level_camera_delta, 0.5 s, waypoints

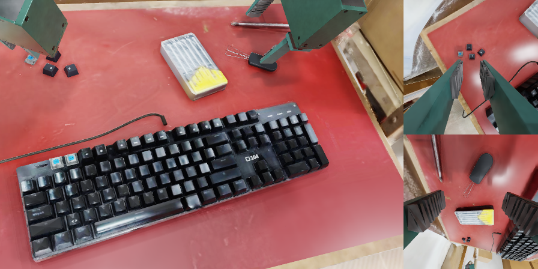R 185 428 437, -23 97 11, 26 17 -95, 80. L -152 406 338, 11 92 37, 96 0 -28, 25. Camera 509, 17 86 48, 98 -19 0

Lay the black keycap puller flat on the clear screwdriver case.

R528510509480551514501 L500501500500500500499
